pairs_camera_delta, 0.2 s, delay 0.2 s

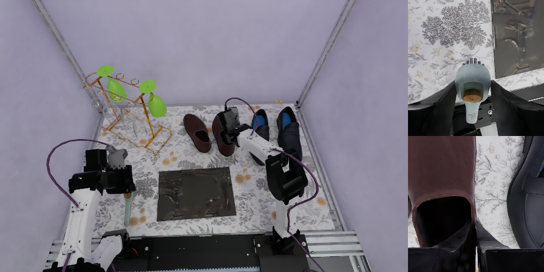R 139 7 1046, 13 -13 98, 98 -10 -14, 3. L -295 201 852, 22 13 97, 97 -7 -21, 43. Camera 973, 0 -56 -83

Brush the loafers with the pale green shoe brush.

R: position x=+3 y=+4 z=+3 rotation rx=-0.3 ry=+0.6 rz=+0.1 grip=-3 | L: rotation rx=+0.1 ry=+0.1 rz=+0.0 grip=-43
